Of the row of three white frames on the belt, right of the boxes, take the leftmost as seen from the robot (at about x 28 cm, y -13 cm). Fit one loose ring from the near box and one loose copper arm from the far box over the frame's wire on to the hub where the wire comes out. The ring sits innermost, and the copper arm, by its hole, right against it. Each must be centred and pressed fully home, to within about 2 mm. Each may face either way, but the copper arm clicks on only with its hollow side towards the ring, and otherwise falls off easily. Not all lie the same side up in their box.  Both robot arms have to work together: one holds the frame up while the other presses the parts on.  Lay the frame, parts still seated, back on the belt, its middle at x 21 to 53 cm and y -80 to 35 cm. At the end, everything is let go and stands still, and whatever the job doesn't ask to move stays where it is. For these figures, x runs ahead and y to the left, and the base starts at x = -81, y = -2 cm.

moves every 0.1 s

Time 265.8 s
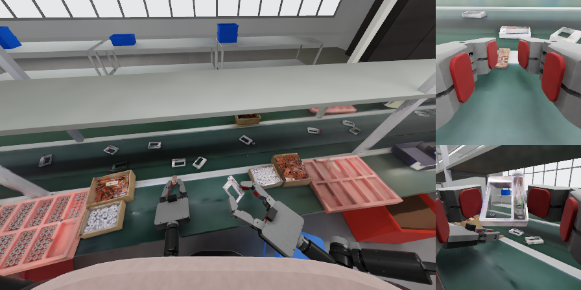C547 R516639315421484560560502580033e638613249 L439692354479532592598504521036e413626245 E500547

L502503499e501499504
L495505497e503500497
L503501500e501499504
L495504497e503500497
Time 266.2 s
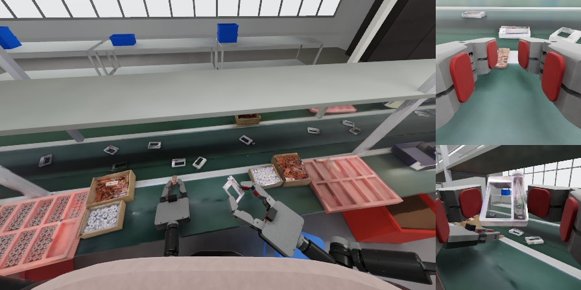C547 R516639315421484560560502580033e638613249 L439692354479532592598504521036e413626245 E500547

L503503499e501499504
L494506497e504500497
L499502500e500499504
L491503498e502500497
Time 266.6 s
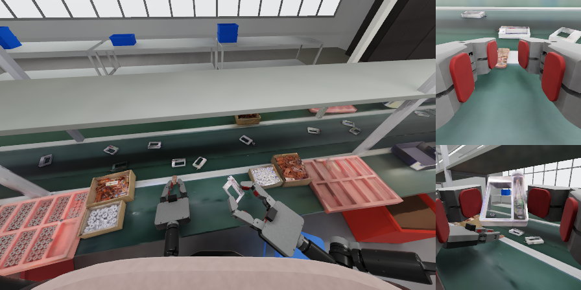C547 R516639315421484560560502580033e638613249 L439692354479532592598504521036e413626245 E500547

L502503499e501499504
L493506497e504500497
Le500499504
L493505498e503500497
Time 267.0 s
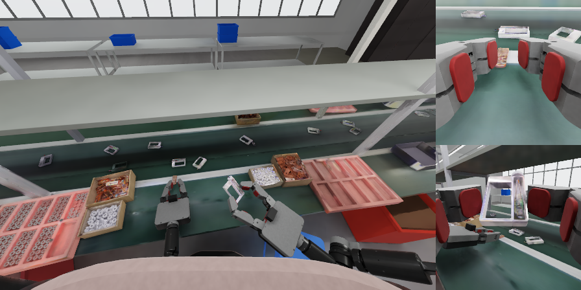C547 R516639315421484560560502580033e638613249 L439692354479532592598504521036e413626245 E500547

L501502500e501499503
L492505497e502500497
Le501499504
L493506497e503500497
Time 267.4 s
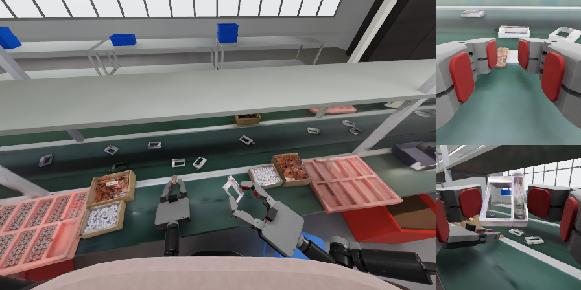C547 R516639315421484560560502580033e638613249 L439693354479532592598504521036e414626245 E500547

Le501499504
L495502498e502500497
Le501499504
L493505497e503500497
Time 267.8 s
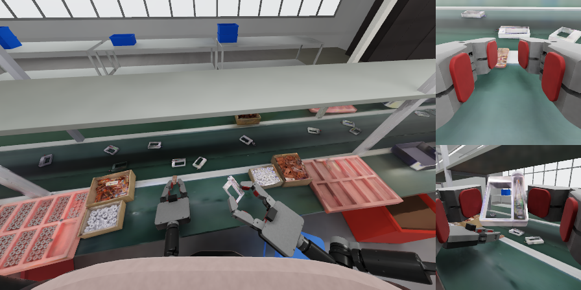C547 R516639315421484560560502580033e638613249 L439692354479532592598504521036e413626245 E500547

L501502499e501499503
L492505498e503500497
L500502500e501499504
L497503497e503500497
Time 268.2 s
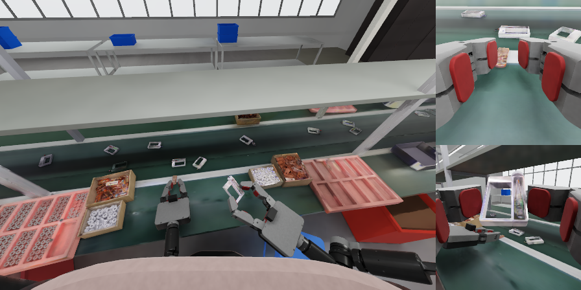C547 R516639315421484560560502580033e638613249 L439692354479532592598504521036e414626245 E500547

L502502499e501499503
L493505497e503500497
Le501499504
L492504498e503500497
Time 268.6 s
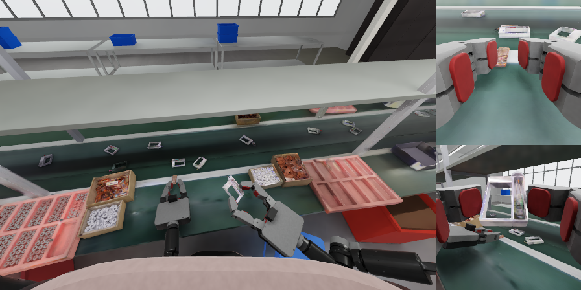C547 R516639315421484560560502580033e638613249 L439693354479532592598504521036e413626245 E500547

L501501501e501499504
L494505497e504500497
Le501499504
L492504498e503500497
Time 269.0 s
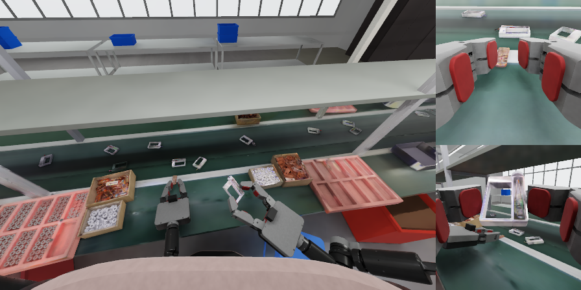C547 R516639315421484560560502580033e638613249 L439693354479532592598504521036e413626245 E500547

L501502500e501499504
L493505497e503500497
L502500501e501499504
L494505497e503500497
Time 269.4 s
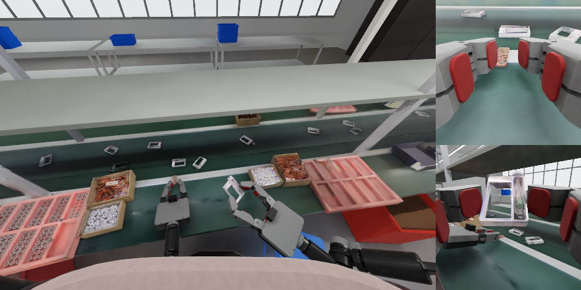C547 R516639315421484560560502580033e638613249 L439693354479532592598504521036e413626245 E500547

Le501499504
L493504498e503500496
Le501499504
L493505497e503500497
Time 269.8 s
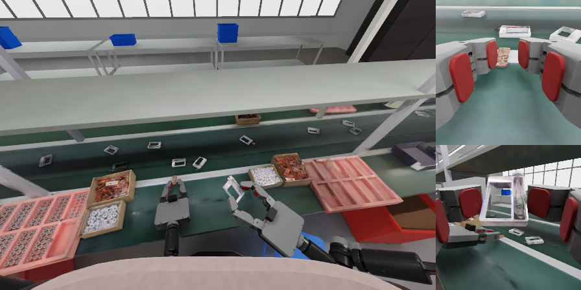C547 R516639315421484560560502580033e638613249 L439693354479532592598504521036e413626245 E500547

L502502500e501499504
L494504497e503500497
L502501500e500499504
L493504498e503500497
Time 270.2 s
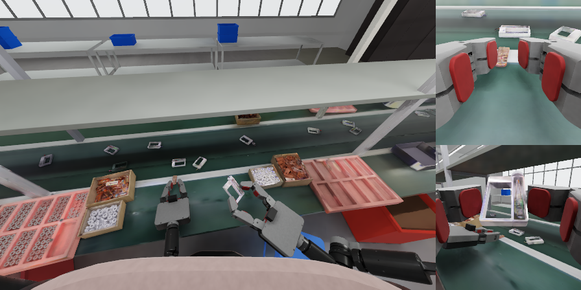C547 R516639315421484560560502580033e638613249 L439693354479532592598504521036e413626245 E500547

Le501499504
L494505497e503500497
L502500501e501499504
L493505498
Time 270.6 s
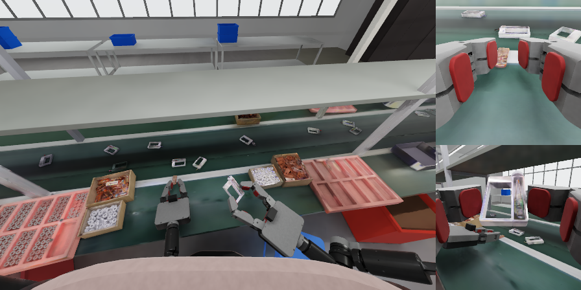C547 R516639315421484560560502580033e638613249 L438693354478533592598504522036e413626245 E500547

L499503500
L498502499
L498501499
L499501499
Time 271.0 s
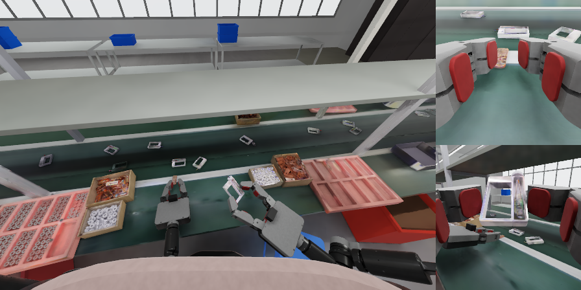C547 R516639315421484560560502580033e638613249 L439693354478533592598504521036e413625246 E500547

hold
hold
hold
hold
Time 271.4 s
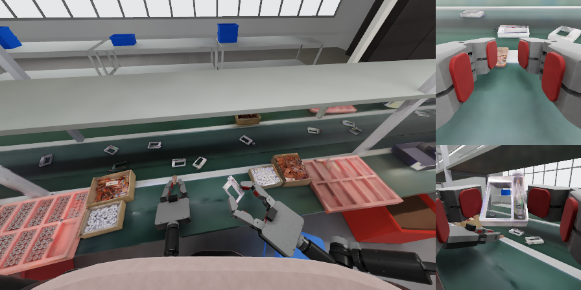C547 R516639315421484560560502580033e638613249 L439693353478533592598504521036e413625246 E500547

hold
L499500500
L499499501501500501500
L499497501502501501500
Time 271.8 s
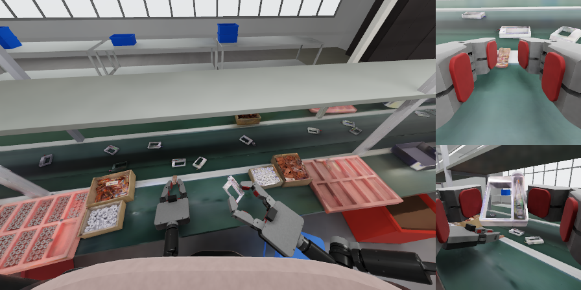C547 R516639315421484560560502580033e638613249 L438693354478532592598505521036e413625246 E500547

L499496501
L498496501502500500500e499502490
L498495501502501500500e500502489
L495497501502500500500
